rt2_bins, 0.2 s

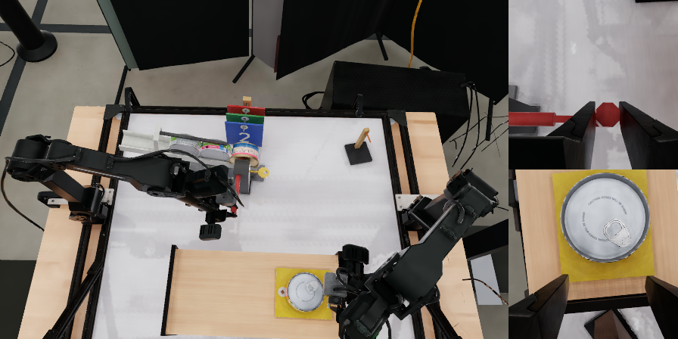R -224 -174 234, 3 32 -95, 99 -12 -1, 54. L -27 57 175, -3 -60 -80, -100 6 0, 14. Camera -303 12 1066, 40 -1 -92, 2 -100 1

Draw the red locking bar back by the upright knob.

0 127 127 128 128 127 128 80 128 128 128 128 128 128 255
